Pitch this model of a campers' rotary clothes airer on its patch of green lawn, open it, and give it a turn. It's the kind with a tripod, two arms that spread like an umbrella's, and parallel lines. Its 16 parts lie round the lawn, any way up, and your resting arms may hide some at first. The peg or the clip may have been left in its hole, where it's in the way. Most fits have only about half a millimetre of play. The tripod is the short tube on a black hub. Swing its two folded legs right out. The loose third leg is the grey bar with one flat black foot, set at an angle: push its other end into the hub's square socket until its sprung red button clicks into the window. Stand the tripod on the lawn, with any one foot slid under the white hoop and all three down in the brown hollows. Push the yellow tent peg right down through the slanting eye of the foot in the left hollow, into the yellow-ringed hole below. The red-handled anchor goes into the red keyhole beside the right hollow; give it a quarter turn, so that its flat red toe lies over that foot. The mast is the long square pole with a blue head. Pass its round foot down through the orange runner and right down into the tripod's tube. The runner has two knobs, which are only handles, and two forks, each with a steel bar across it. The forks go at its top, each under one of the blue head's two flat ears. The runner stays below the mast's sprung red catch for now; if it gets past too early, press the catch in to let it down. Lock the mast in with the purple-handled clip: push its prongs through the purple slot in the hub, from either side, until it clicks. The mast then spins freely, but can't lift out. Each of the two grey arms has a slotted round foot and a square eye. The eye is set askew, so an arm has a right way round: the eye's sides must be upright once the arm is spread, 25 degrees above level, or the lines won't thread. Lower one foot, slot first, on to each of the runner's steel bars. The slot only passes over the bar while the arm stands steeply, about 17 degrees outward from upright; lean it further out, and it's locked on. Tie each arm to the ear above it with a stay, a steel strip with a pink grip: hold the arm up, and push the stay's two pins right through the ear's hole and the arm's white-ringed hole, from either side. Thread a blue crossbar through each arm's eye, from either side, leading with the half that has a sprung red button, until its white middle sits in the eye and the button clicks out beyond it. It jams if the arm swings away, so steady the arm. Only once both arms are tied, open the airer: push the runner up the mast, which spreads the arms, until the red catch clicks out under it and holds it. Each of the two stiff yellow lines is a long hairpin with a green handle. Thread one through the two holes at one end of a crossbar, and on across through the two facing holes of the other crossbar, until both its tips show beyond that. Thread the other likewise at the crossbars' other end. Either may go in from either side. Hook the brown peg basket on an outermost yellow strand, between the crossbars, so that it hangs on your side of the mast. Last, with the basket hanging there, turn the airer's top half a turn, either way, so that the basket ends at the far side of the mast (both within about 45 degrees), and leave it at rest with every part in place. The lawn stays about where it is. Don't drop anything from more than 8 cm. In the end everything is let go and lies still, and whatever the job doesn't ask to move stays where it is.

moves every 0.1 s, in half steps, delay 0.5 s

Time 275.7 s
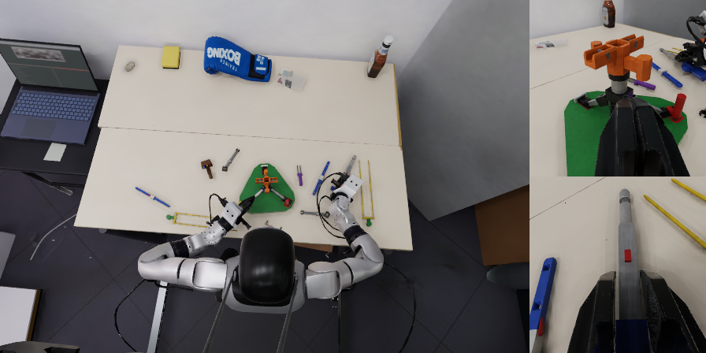C571 R580767338531550581585523453018e580724261 L496740311569509572572500431000e426720258

R494480504e500502496
R496490504e498508498
R500488506
R500488506
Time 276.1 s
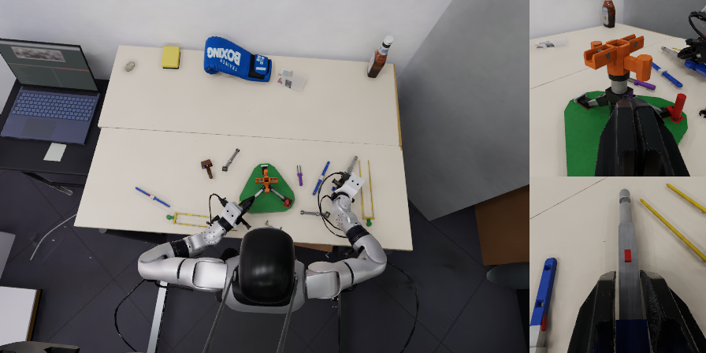C571 R580763337532552579585521452018e581722260 L496740311569509572572500431000e426720258

R498492504
R498492504
R498492504
R498492504
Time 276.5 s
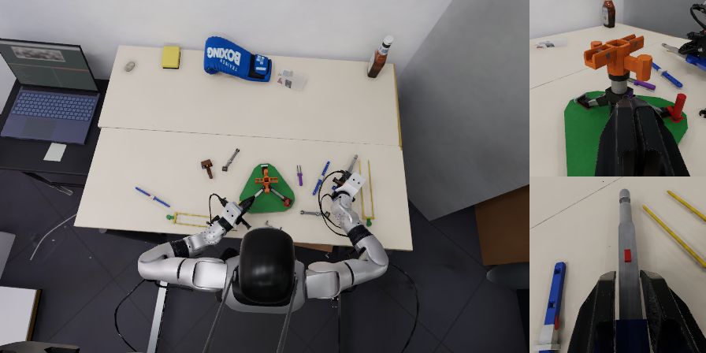C571 R580761337531553579585522452018e581722260 L496740311569509572572500431000e426720258

R498492504
R498494504
R498496504
R500496504
R500496502
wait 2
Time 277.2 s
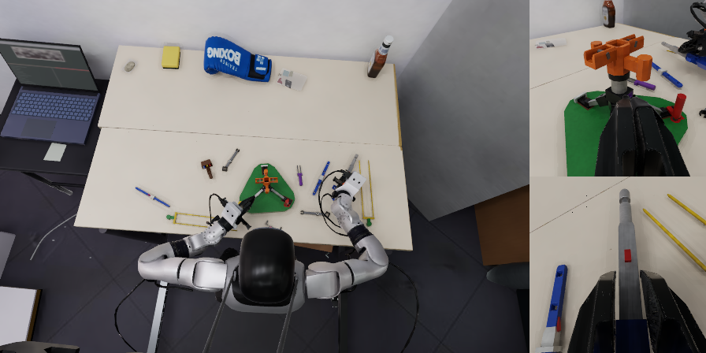C571 R580761337531553579585522452018e581721260 L496740311569509572572500431000e426720258

hold
R477460509512490495490
R453422519520478493490
R435404526528470492490
R429410526530466492490
R425422523530464492490
R429422524529466490490
R429422524532466492490e497504508
R431426524529466490490e495508512
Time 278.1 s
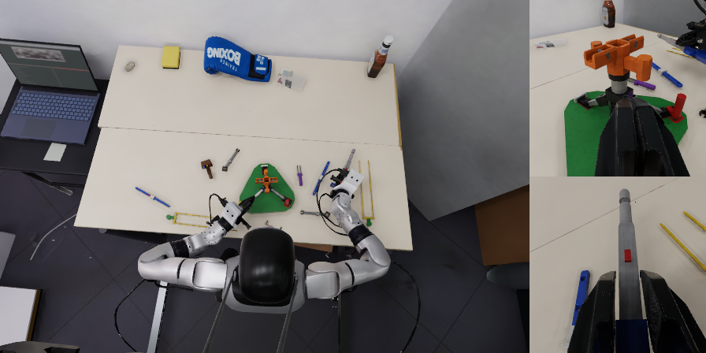C571 R574751340524544587590523463018e582720260 L496740311569509572572500431000e426720258

R429430520529464490490
R433432518529464488490
R433436514529464488490
R432442510527466488490
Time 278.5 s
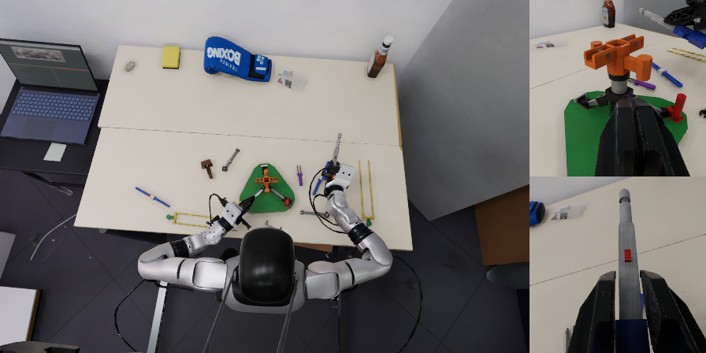C571 R561737344506526596596523487018e582718261 L496740311569509572572500431000e426720258

R436452506525466484490
R436458502523466483490
R440462498523466481490
R439466494523466481490
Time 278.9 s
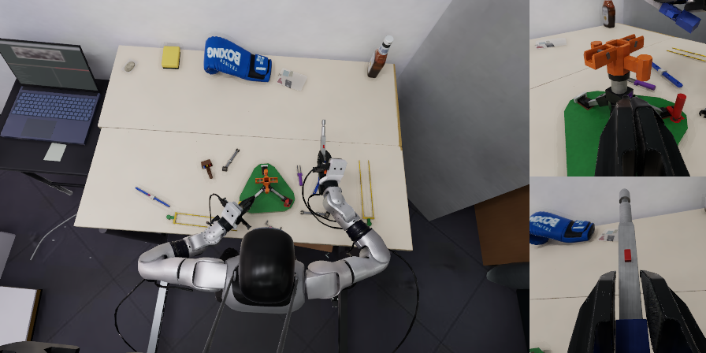C571 R549725348485509599598518513018e581718263 L496740311569509572572500431000e426720258

R443470489521466479490
R445472487521468479490
R447474483521468479490
R449478481523468479490
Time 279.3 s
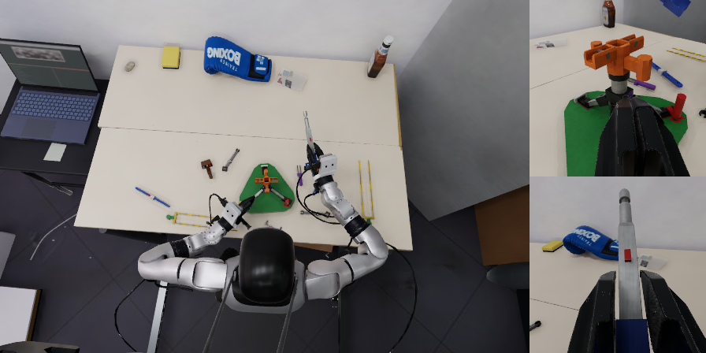C571 R538716348465496594593504535018e580717266 L496740311569509572572500431000e426720258

R451482479521468477490
R453482479520468475490
R454486477520468475490
R456488477520470475490
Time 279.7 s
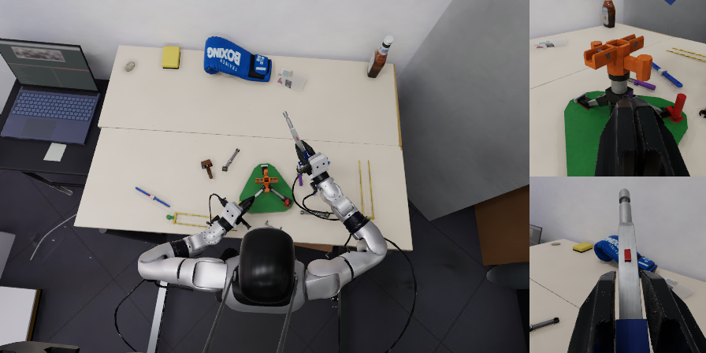C571 R528711346445491583583486554018e579716269 L496740311569509572572500431000e426720258

R458490475520470475490
R460492474518470473490
R475496484511480483490
R477498485509484485490
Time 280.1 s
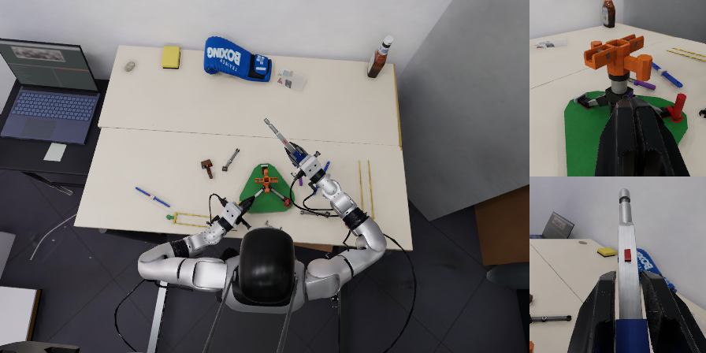C571 R519707342428491569567466566018e578714271 L496740311569509572572500431000e426720258

R477496483511484485490
R475494484511482485490
R485496491507488492490
R488496493506490494490
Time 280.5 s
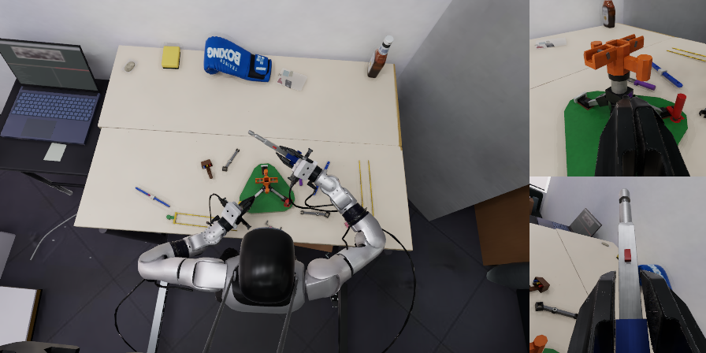C571 R512706337416496554548449571018e577712274 L496740311569509572572500431000e426720258

R487496491506490494490
R485494489507490492490
R485494491507490492490
R483494491505490492490
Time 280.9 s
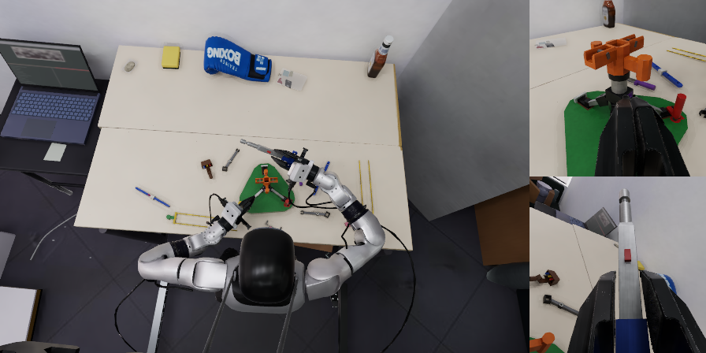C571 R509706334411501546537441572018e577711275 L496740311569509572572500431000e426720258

R488496493504492494490
R494498498
Re496510504
R498494502
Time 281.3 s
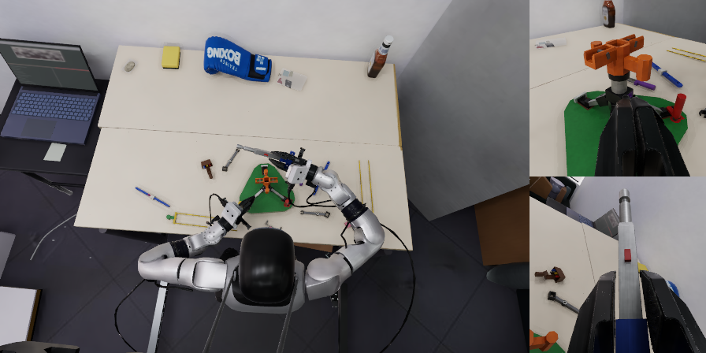C571 R507706332409505541528436571018e576710276 L496740311569509572572500431000e426720258

R500492504
R500492504
R500494502
R498494502
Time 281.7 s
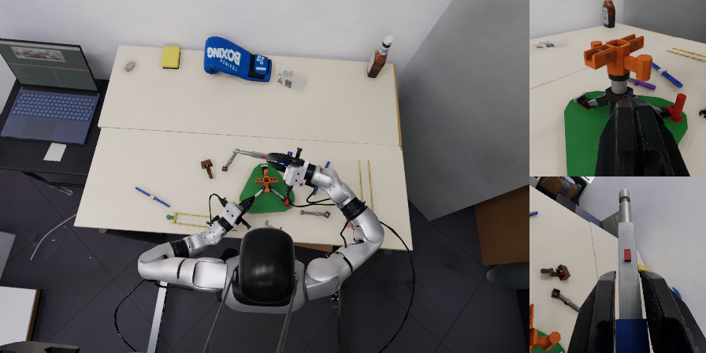C571 R506706331408508537523433571018e576709276 L496740311569509572572500431000e426720258

R498494502
R498496502
R498494502
R498494502
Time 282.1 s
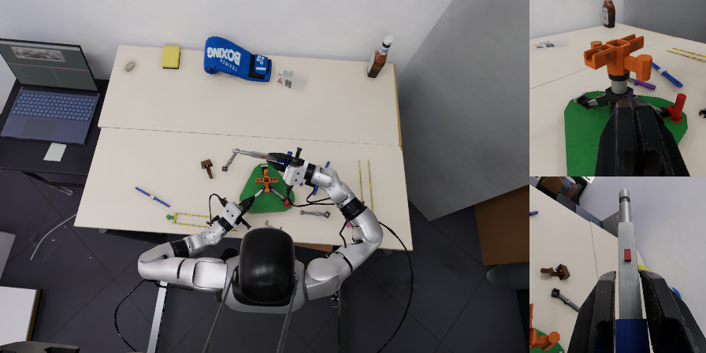C571 R506706331408508538523433571018e575710277 L496740311569509572572500431000e426720258

R498494502
R498494502
R498494502
R500496502
R500496502
R489496489507490492490
R477496479513480481490
R470496472518474471490
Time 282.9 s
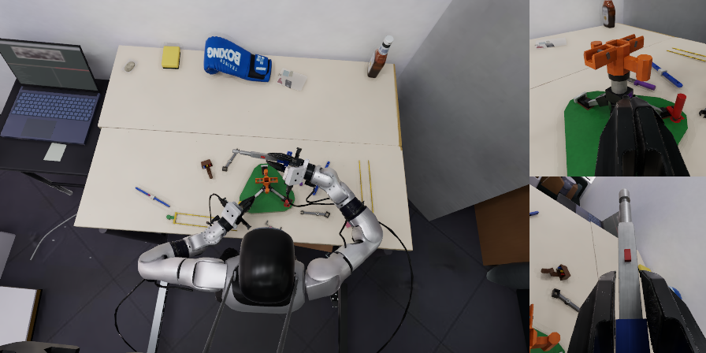C571 R505706331408508537523433571018e575710277 L496740311569509572572500431000e426720258

R470504470518474467490
R472506472518474467490
R472508474518474467490
R476506475518476465490
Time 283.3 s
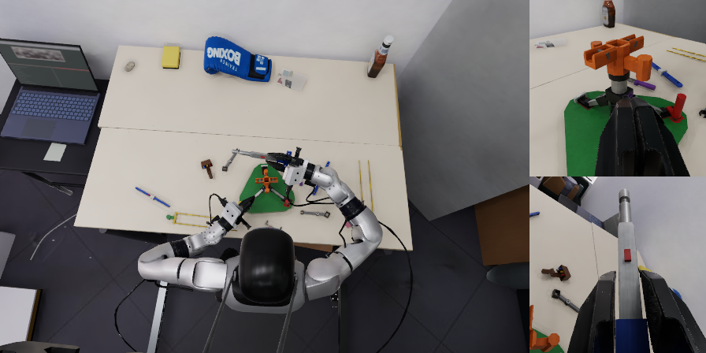C571 R504704330406510533517430569018e575709278 L496740311569509572572500431000e426720258

R479506477518478465490
R481506479518478463490
R483506481518478463490
R487506485518480463490
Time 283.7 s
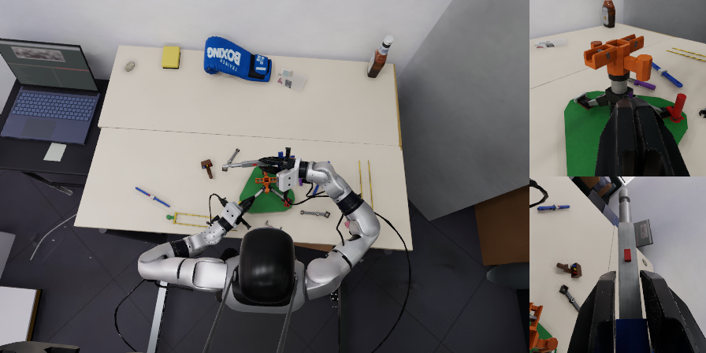C571 R498704324405525519491421560018e572705282 L496740311569509572572500431000e426720258

R489508487518482463490
R493506490520484463490
R496506492520486463490
R500506496520488461490
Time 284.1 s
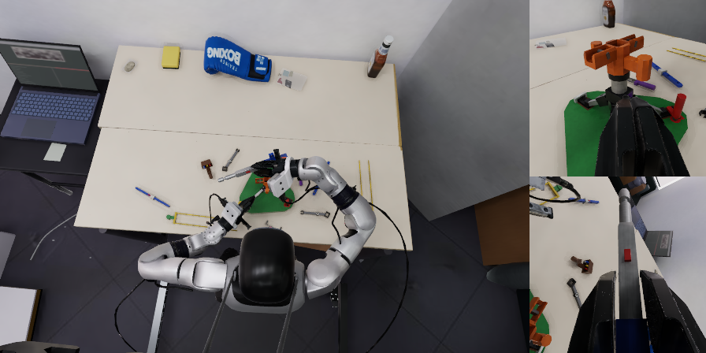C571 R494703319411544509465419547018e567700285 L496740311569509572572500431000e426720258

R504506498520490461490
R510504503519492459490
R514504507521494459490
R519504511521496459490
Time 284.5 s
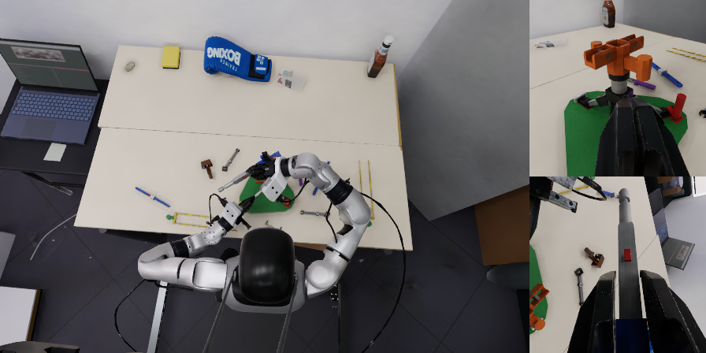C571 R492703316421561506443424530018e562694288 L496740311569509572572500431000e426720258

R523506513522498461490
R527506516522500461490
R529504518523500458490
R533504522525500458490e485456483
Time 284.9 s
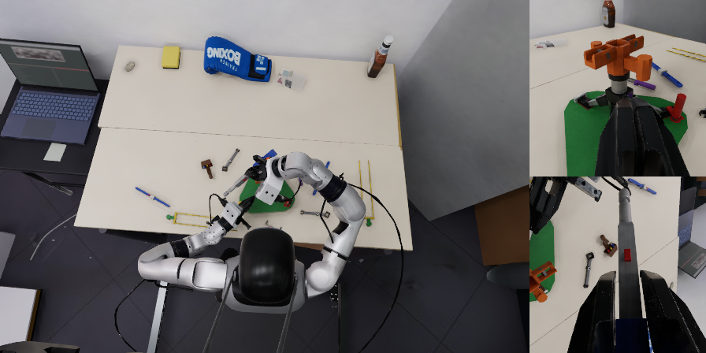C571 R492703315437577510424436515018e557688289 L496740311569509572572500431000e426720258

R535506522525502458490e487456481
R538512524521504459490
R535516522520504461490
R533514522522504463490
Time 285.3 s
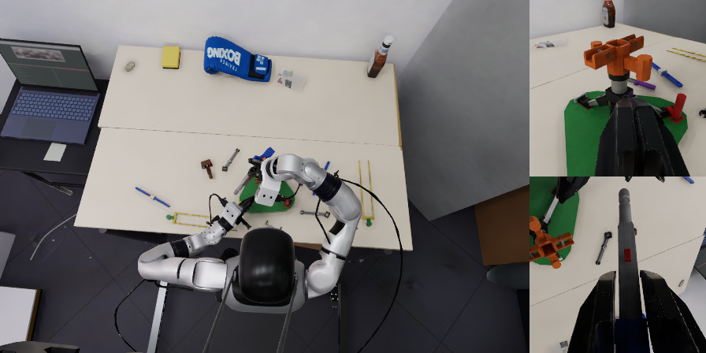C571 R496702316456588520411455504018e553682288 L496740311569509572572500431000e426720258

R531512520520504469490e495474482
R525512514514502475490e495472482
R523516513511504479490
R523522513507504484490
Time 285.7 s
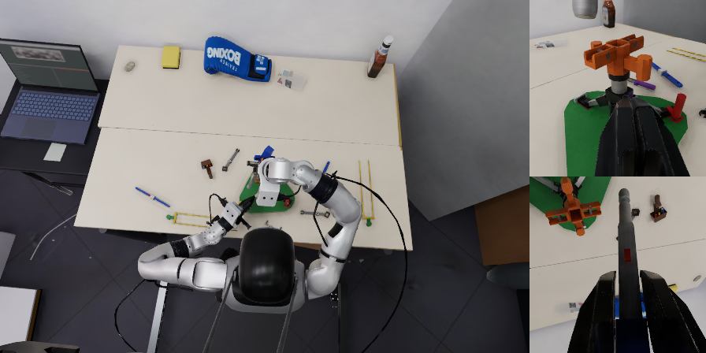C571 R500703319477591534403477496018e551676285 L496740311569509572572500431000e426720258

R521518513509504485490
R519514515509506485490e495482486
R517508513507506490490e495482486
R515506511502508494490
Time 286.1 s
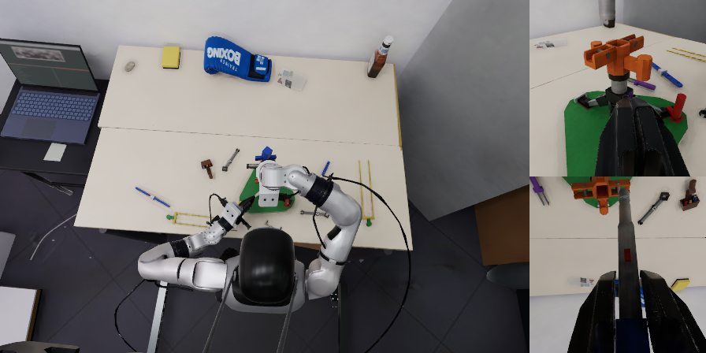C571 R503704321490589544400493493018e549672283 L496740311569509572572500431000e426720258

R510510507498506498490
R508506505
R508504505
R508504505
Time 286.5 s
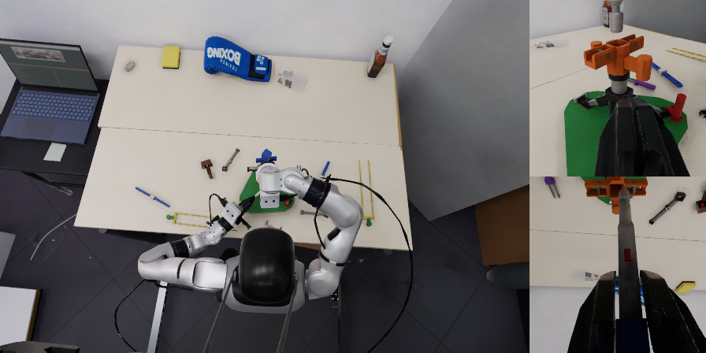C571 R505706322497587549400501493018e549671282 L496740311569509572572500431000e426720258

R510502507500506500490
R510502507500506500490
R510502507500506500490
R508502507500506500490
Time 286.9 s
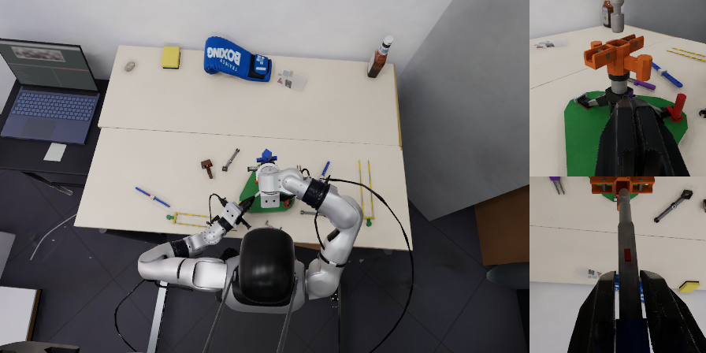C571 R505707322498587549400502493018e548670282 L496740311569509572572500431000e426720258

R508502507498506500490
R508500505
R506500506
R504502504
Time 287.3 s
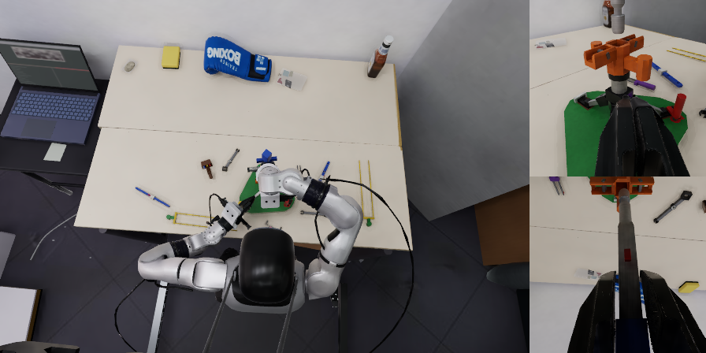C571 R505707322498587549400502493018e549670282 L496740311569509572572500431000e426720258

R506502506
R504502504
R504502504
R504502504
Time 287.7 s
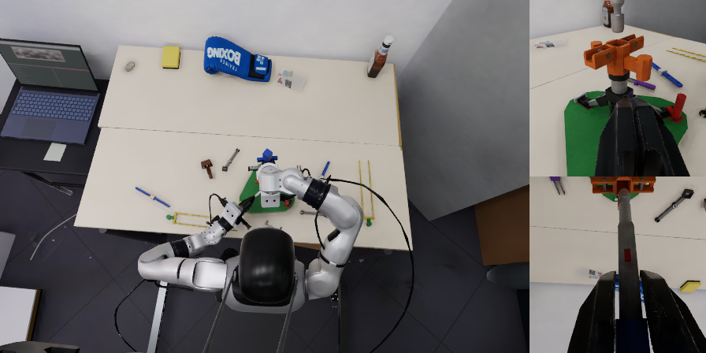C571 R506707322498587549400501493018e549670282 L496740311569509572572500431000e426720258

R504502504
R504502504
R504502504
R502502502
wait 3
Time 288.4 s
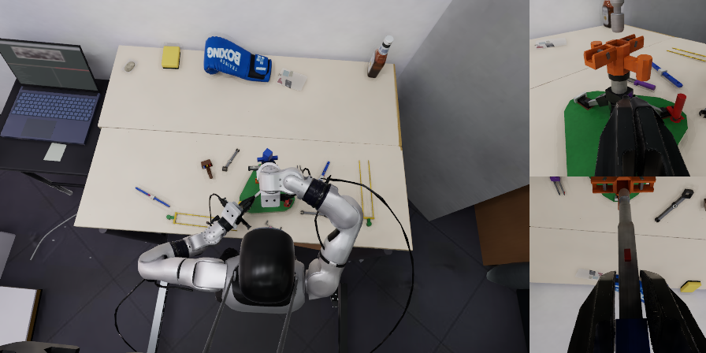C571 R506707323498587549400501494018e549670282 L496740311569509572572500431000e426720258

R502508500500500500490
R502514500500498500490
R502516500
R502512502502502500490
R502510502e498490492
R502510502e497488490
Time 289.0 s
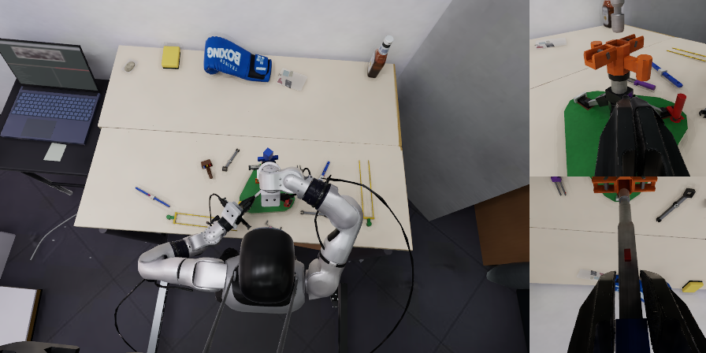C571 R506707323499588548400501495018e549670282 L496740311569509572572500431000e426720258

R504518502
R502526500
R502530500
R502534502
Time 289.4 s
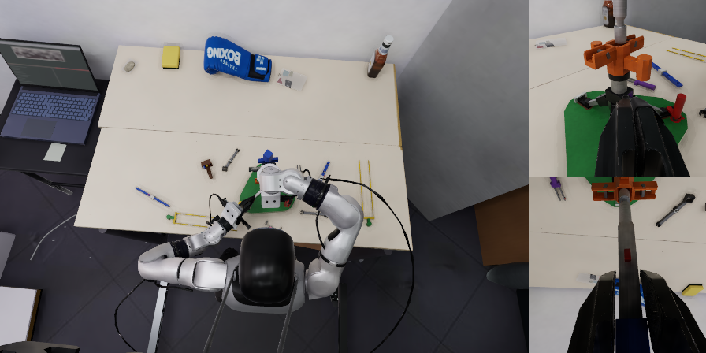C571 R506710322498588548400501495018e549670282 L496740311569509572572500431000e426720258

R502534504
R502534504502502498490
R502534502
R502542500
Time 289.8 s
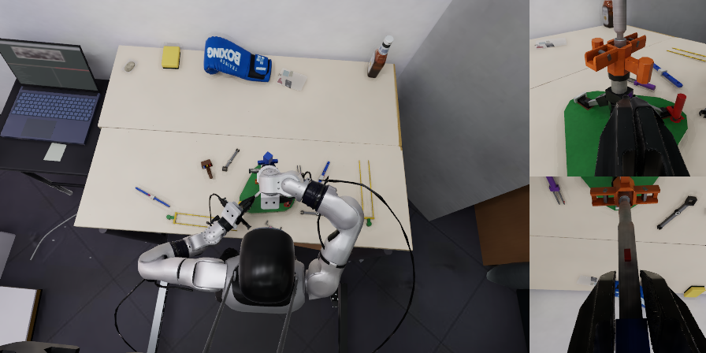C571 R506713322498588547400501495018e549670281 L496740311569509572572500431000e426720258

R502552496
R502558492494498496490
R505556488490496495490
R503560482488494493490
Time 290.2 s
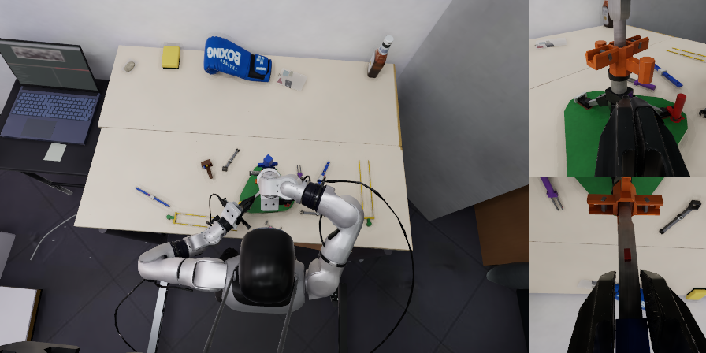C571 R506717323499587550400500498018e549671282 L496740311569509572572500431000e426720258

R505566478483492491490
R504570474483492489490
R504574470481490489490
R504580468477490487490
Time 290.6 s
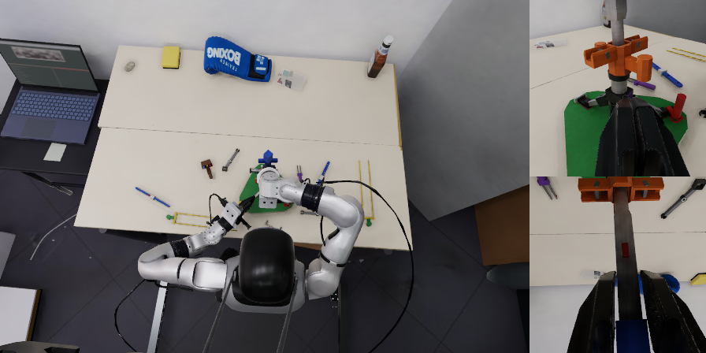C571 R506717326498583556400496502018e550671283 L496740311569509572572500431000e426720258

R504584464475488488490
R504584462473488488490
R504584460473488486490
R503582456471486486490
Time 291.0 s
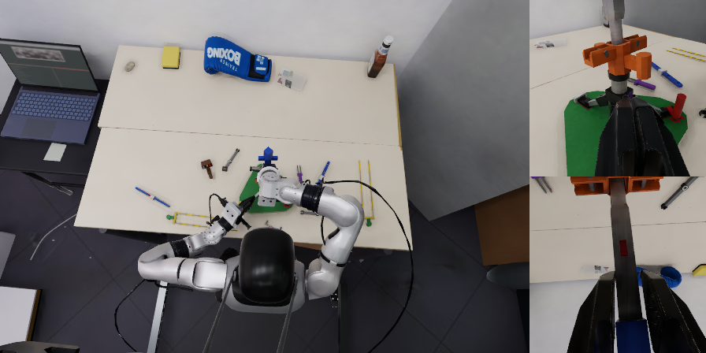C571 R506717328497580560400494504018e550672283 L496740311569509572572500431000e426720258

R501582454471486486490
R501582454469484486490
R503582454469484486490
R501580452469484486490
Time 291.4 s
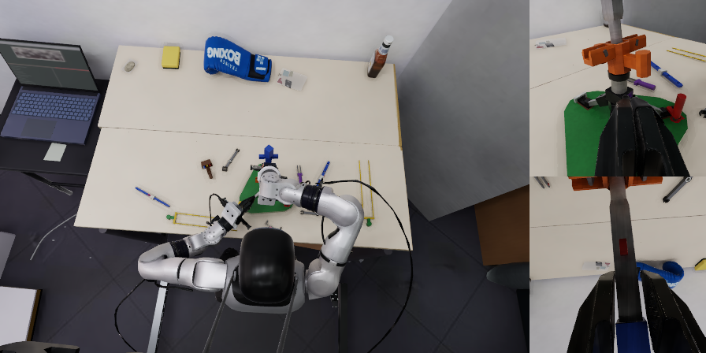C571 R506718329497579562400493505018e550672283 L496740311569509572572500431000e426720258

R501580452469484484490
R501582452469486484490
R503582452469486484490
R503580452469484486490
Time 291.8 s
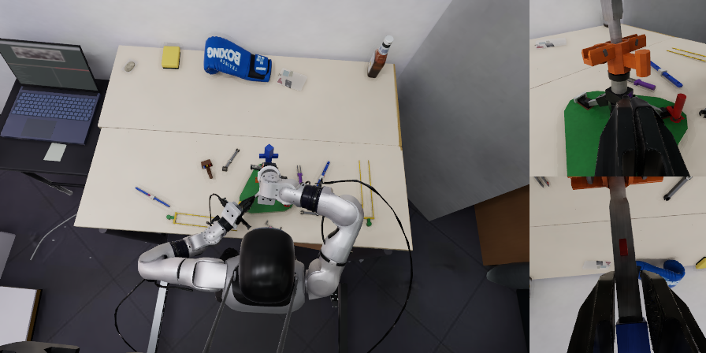C571 R506718330497578562400492505018e550672283 L496740311569509572572500431000e426720258

R501580452469484486490
R501582452469484484490
R501580452469484484490
R500500500500500500490
hold
R502504496
R500506494496498498490
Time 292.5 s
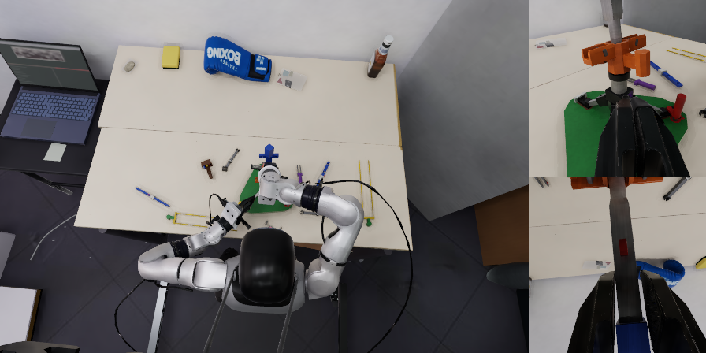C571 R506718330497578562400492505018e550672283 L496740311569509572572500431000e426720258

R500510492494498496490
R500510492496498496490
R500510492496498496490
R500510492496496498490
R500510492496496496490
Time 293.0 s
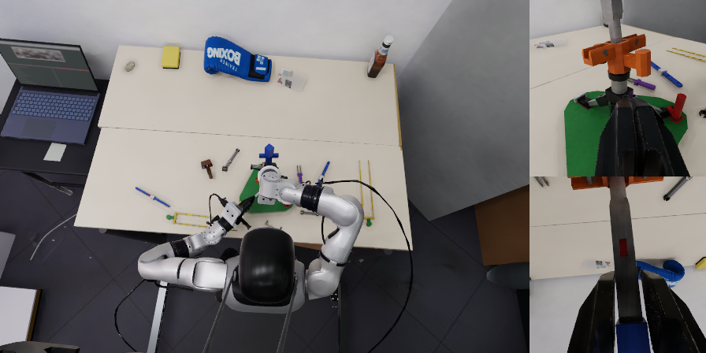C571 R506718330497579562400492505018e550672283 L496740311569509572572500431000e426720258

R497510488502496496490
R497512484508496496490
R497512480514496495490
R499514480514494495490
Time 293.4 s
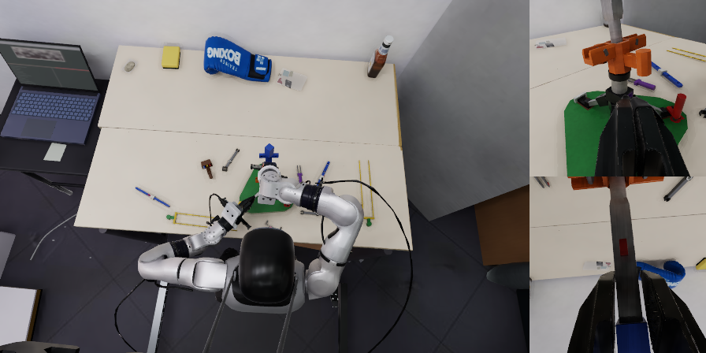C571 R506718330497579561400492505018e550672283 L496740311569509572572500431000e426720258

R499518480514494495490
R499520480512494495490
R499522486506496496490
R499522490500496494490
R498510494
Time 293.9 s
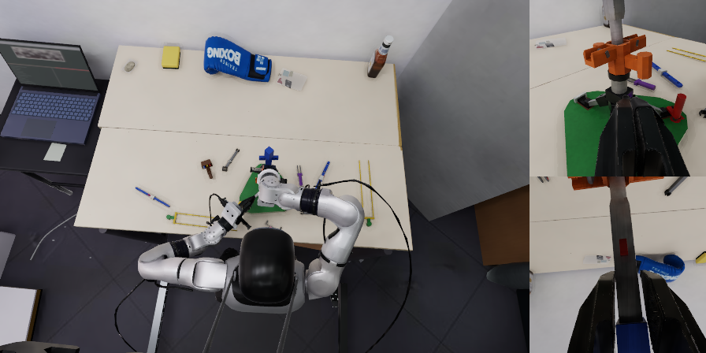C571 R506717328498574568400493505018e550672283 L496740311569509572572500431000e426720258

R500506496
R498506496
R498506496
R500506496
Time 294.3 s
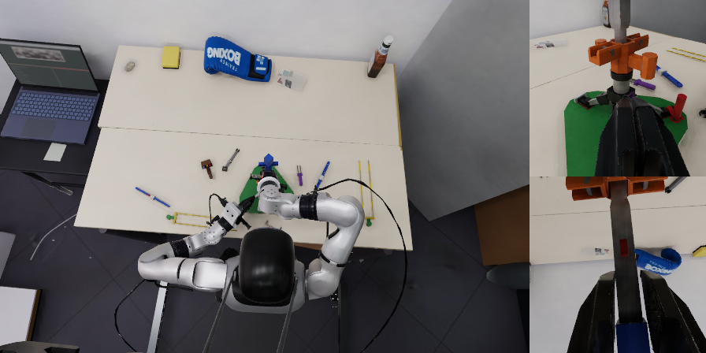C571 R506720326498570571400494504018e550672283 L496740311569509572572500431000e426720258

R500506496
R498506496
R498504496
R500504496
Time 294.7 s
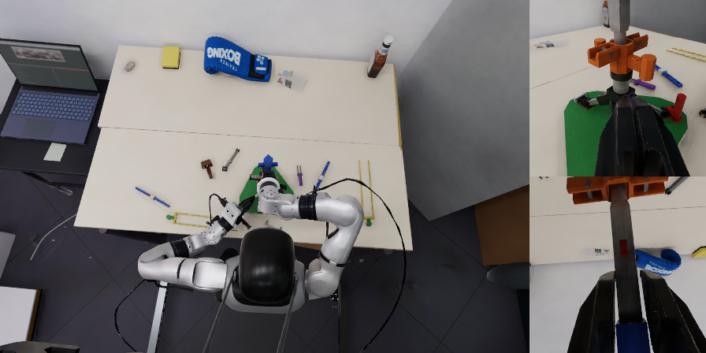C571 R506720326498570571400494503018e549672283 L496740311569509572572500431000e426720258

R500506496
R498506496
R498510496502494498490
R498514496506492500490
R500514496506494498490
R500508498
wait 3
R498506500
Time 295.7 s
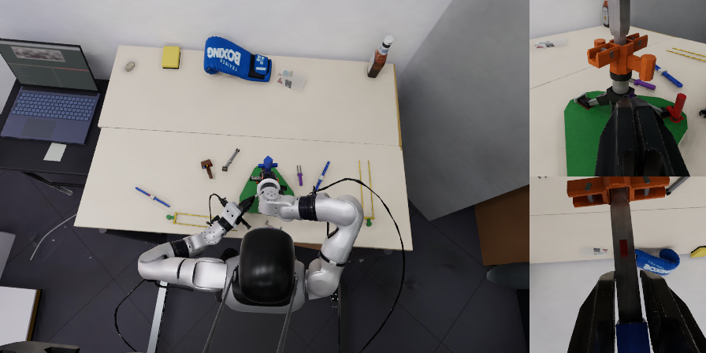C571 R506721325497569572400494501018e550672283 L496740311569509572572500431000e426720258

R498510500502498502490
R500510500
R498504498
R500500498
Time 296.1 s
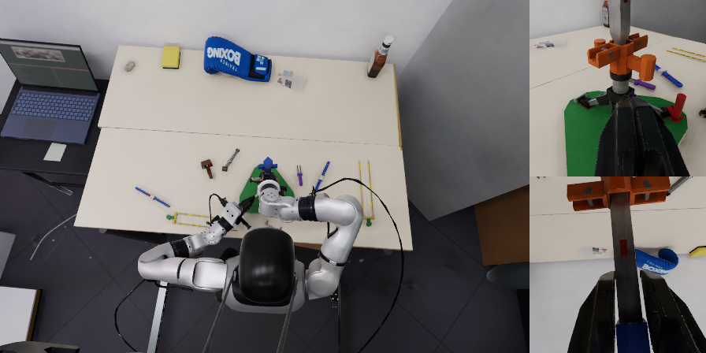C571 R506721325497569573400495501018e549673284 L496740311569509572572500431000e426720258

R500500500
hold
hold
hold
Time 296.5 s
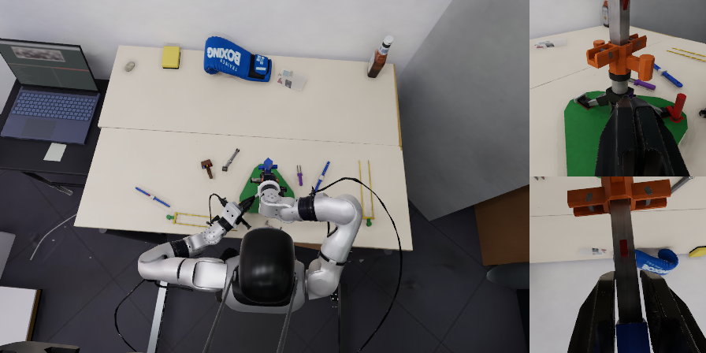C571 R506723325497568573400494501018e549673284 L496740311569509572572500431000e426720258

R498504500
R498510502502500500490
R498508500
hold
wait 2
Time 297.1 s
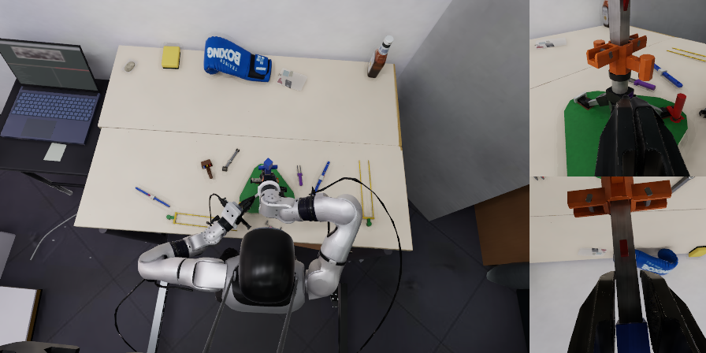C571 R506723325497568573400494501018e549673284 L496740311569509572572500431000e426720258

R498488500
R500478500
R498470498500498500490
R500468498498500500490
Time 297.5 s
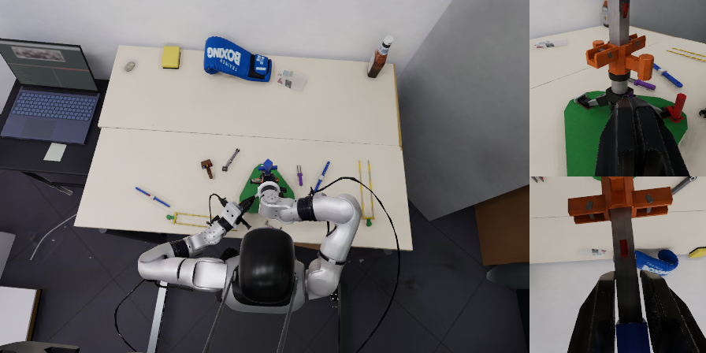C571 R506724325497568573400494501018e549674284 L496740311569509572572500431000e426720258

R500468498
R500468498496502500490
R500468498
R500468498
R500468496496500500490
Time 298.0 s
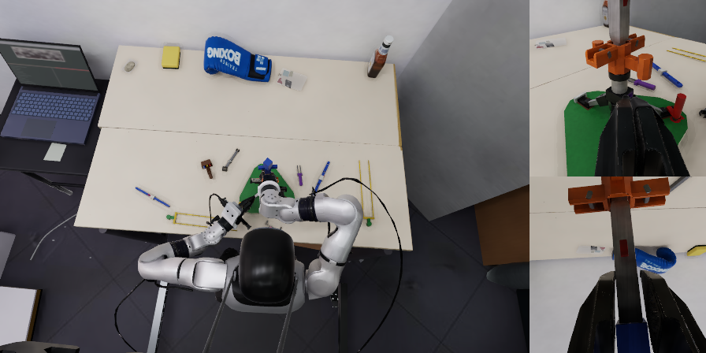C571 R506721325496567574400495499018e550672283 L496740311569509572572500431000e426720258

R498468498
R498466498
R498464500
R498474500
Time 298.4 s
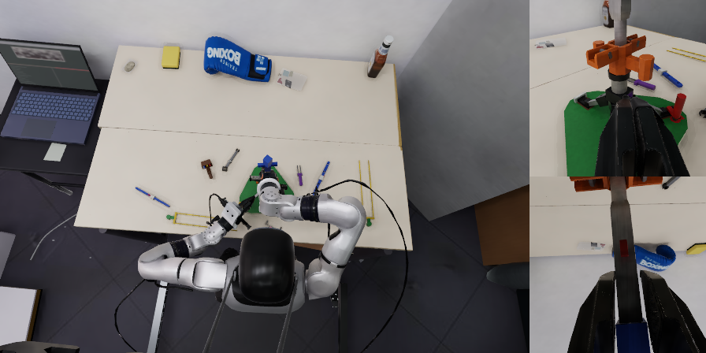C571 R506716325497568573400496500018e551670281 L496740311569509572572500431000e426720258

R498484500
R498492500
R498492500
R498492500
